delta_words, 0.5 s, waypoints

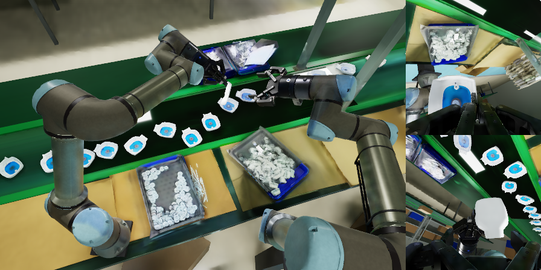R 194 638 632, -71 49 50, -39 32 -86, 88. L 107 705 710, 80 44 -41, 57 -34 75, 3. Camera 1065, 1 84 54, 100 -1 0

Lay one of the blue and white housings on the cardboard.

R left 53 near 14 tipaway 7 ccw 10 tipleft 2 L close 2
